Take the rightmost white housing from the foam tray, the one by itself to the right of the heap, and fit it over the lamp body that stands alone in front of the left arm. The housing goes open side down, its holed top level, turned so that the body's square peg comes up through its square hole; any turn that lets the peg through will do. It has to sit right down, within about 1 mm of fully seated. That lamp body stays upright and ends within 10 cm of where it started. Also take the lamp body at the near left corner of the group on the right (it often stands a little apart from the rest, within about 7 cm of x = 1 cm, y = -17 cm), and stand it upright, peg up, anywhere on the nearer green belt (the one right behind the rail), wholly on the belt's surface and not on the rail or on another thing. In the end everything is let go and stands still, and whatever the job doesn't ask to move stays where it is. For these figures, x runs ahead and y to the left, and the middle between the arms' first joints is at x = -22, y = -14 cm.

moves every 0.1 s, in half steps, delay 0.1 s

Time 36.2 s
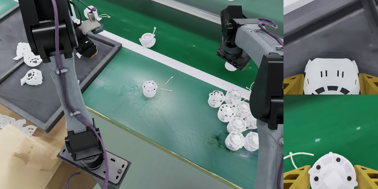C557 R584664395537587533570497429048 L450670415527593523561502421061

R496526515
R497506512
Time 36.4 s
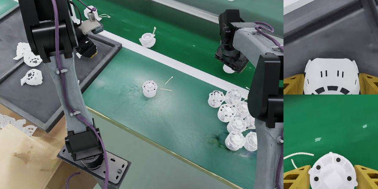C557 R584667395537587532571496430048 L450670415527593523561502421061

R497506512
R499506507
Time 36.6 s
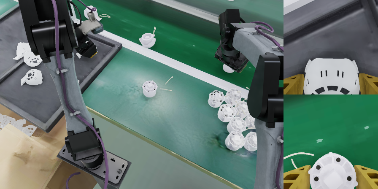C557 R584667396536587534571497430048 L450670415527593523561502421061

R497506503
R499506503
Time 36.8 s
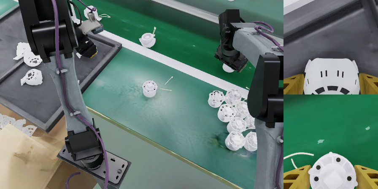C557 R584667397536587534571498430048 L450670415527593523561502421061

R499506503
R498506501
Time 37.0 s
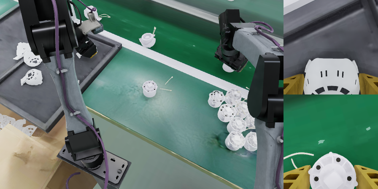C557 R584667397536587534571498430048 L450670415527593523561502421061

R498506501
R498506501
R498506501
R498506501
R498506501
R498506501
R498506501
R498504501500500500525 L499480503
R498506501500500500525 L499462503
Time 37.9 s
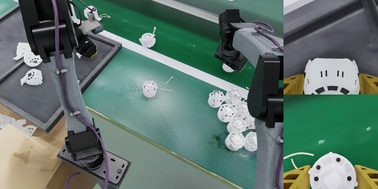C557 R584668397536587535571498430052 L450670415527593523561502421061

R499500498500500500515 L499434503
R500480496 L501414493
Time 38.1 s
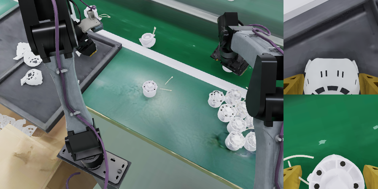C557 R583671397535587534572498430072 L450667417527593524561503421061

R503470497 L504408485
R502472495 L516410473493500503500
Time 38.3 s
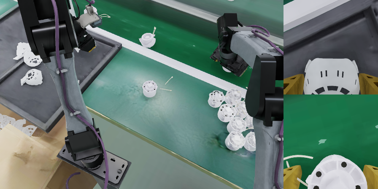C557 R583672397535587534572498430072 L449663418527593525561504421061

R502472495 L527416459490500507500
R499460494 L548436441490500511500
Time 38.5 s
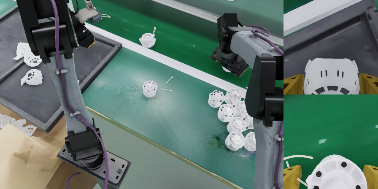C557 R583672397535587534572498430072 L450658418527593524561503421061

R497446493 L564456429487498515500
R496438491 L568474427487498515500
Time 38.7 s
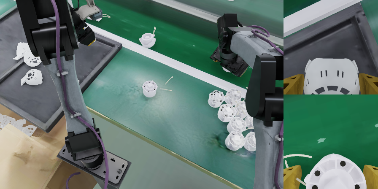C557 R583671397535587533572498430072 L453654415526594523560503420061

R490420487 L565488425485494516500
R486408484 L556494426486492517500
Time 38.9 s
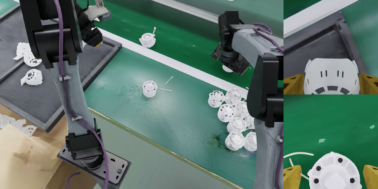C557 R583668397535587534572498430072 L460652410525595521558503418061

R481396482 L556496424487490519500
R486408489 L538490448492492517500
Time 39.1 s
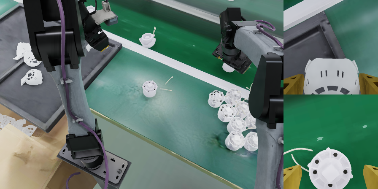C557 R583664395535588533572498430072 L465653405522596516557500418061

R485418491 L537488450496490515500
R485432491 L540490447494490516500
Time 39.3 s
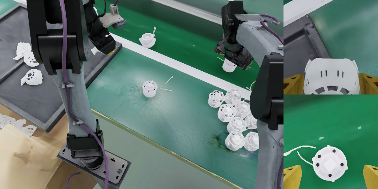C557 R583659395535587534572498431072 L470652401520597514557500418061

R487438491 L553494432493490519500
R489446494 L541490451496492515500
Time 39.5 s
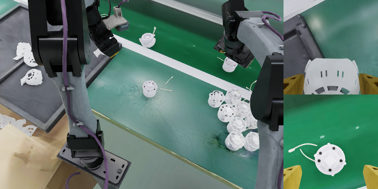C557 R582656394535588533572498431072 L474652397518598512557500418061

R489454496 L538490448497492517500
R492458497 L535492447495490518500
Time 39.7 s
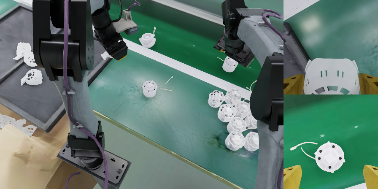C557 R582655394535588533572497431072 L480652394517598511556500417061

R493460499 L546496431494490520500
R494460501505502498500 L536492444494492516500
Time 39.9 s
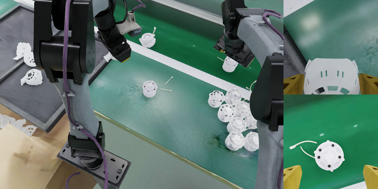C557 R582655393535588532572497431072 L483652391514599510557500418061

R494458501505502498500 L533496441494490516500
R495462502505502498500 L532500439493488519500
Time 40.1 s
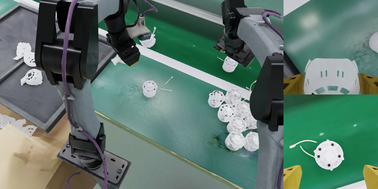C557 R581654393535588532572497431072 L489652387513599509555500417061

R499472503505502498500 L539506427492488521500
R502488499 L533502437493492519500
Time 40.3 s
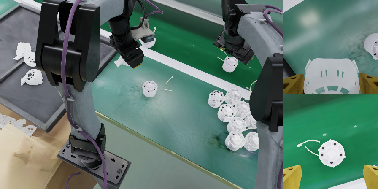C557 R580650394535587534572498431072 L493652384510599507556500417061

R504504498 L519504445495488518500
R504512498 L509506452495488518500
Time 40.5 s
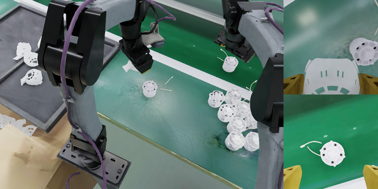C557 R580648394535587535572499430072 L499653380509599505555500416061

R502512499 L507508453495488518500
R502512499 L510508454497492517500
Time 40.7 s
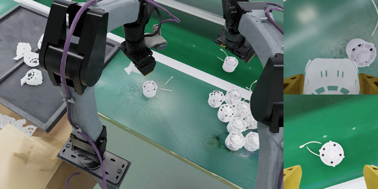C557 R581648394536587535571499430072 L500654378507600504556500417061

R502512499 L503506459496492515500
R502512499 L497508464496492515500
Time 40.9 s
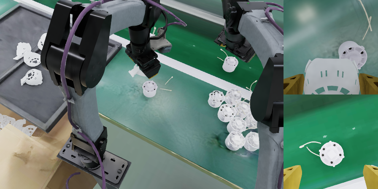C557 R581648394536587535571499430072 L503654375506600503556499417061

R502510499 L489504472498492514500
R500512500 L488506473497492517500
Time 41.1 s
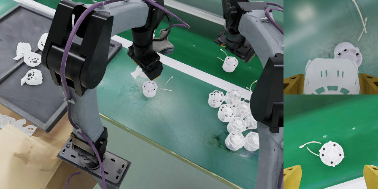C557 R581648394536587535571499430072 L505655374505600503557499418061

R500510500 L487508471497494517500
R500510500 L489510470495494518500
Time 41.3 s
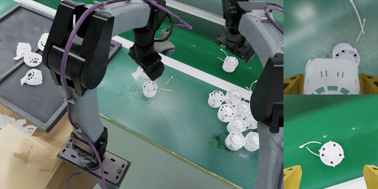C557 R581648394536587535571499430072 L506655374505600503557500418061

R500510500 L490512469493496519500
R500510500 L487512471493494519500
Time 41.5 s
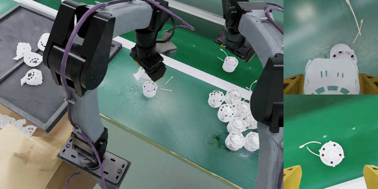C557 R581648394536587535571499430072 L507655373504600503557500418061

R500510500 L482512475493494519500
R500510500 L480512480495494518500
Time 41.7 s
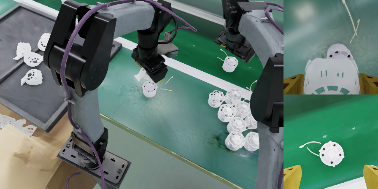C557 R581648394536587535571499430072 L508655372504600502557500418061

R500510500 L477512484495496518500
R500510500 L479512483496496515500
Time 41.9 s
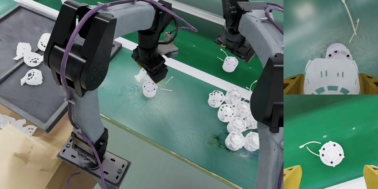C557 R581648394536587535571499430072 L508655371503600502558500418061

R500510500 L479512483496496515500
R500508500 L479510483496498515500
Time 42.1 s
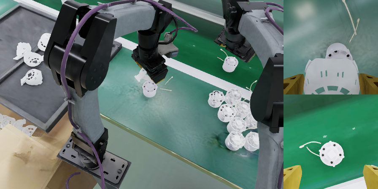C557 R581648394536587535571499430072 L507655371503600502558500419061

R497510499 L480510485495498513500
R498508501 L483510488496498511500
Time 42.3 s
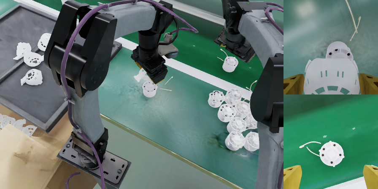C557 R581648394536587535571499430072 L507655371500600502558501419061

R500508500 L487510491496498506500
R501506502 L493506494
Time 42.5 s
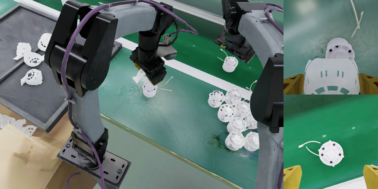C557 R581649393536587534571498430072 L505656370497600501559502419061

R499504503
R498504501
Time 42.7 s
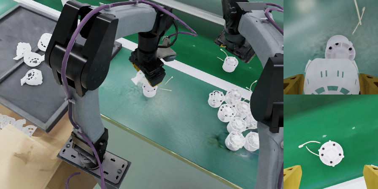C557 R581649393536587535571498430072 L504656369496600500559502419061

R498504501
hold
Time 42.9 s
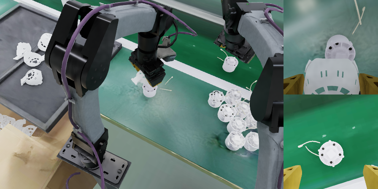C557 R581649393536587534571498430072 L504656369496600500559502419061

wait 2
L510502498500502500500
L519504494500504500500
L523512492500506500500
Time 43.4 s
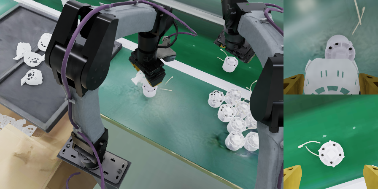C557 R581649394536587534571498430072 L505656369496600500559502419061

L522516495502506499500
L517514499
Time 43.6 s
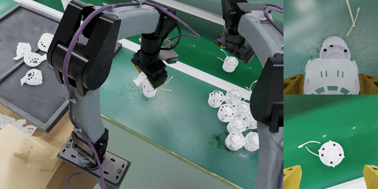C557 R581649394536587534571498430072 L506657367495600499557502418061

L512516503
L513518509505502496500
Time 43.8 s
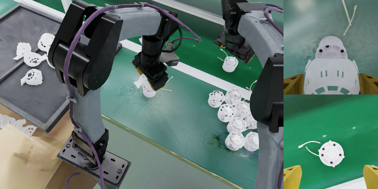C557 R581649394536587534571498430072 L507658366495600498556501417061

L511520510505500496500
L512518512505500496500
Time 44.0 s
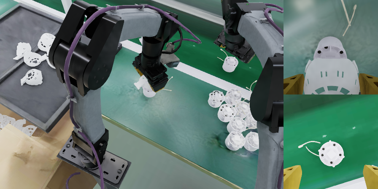C557 R581649394536587534571498430072 L507660366494600498556501417061

L512516512506500495500
L512510512506500495500
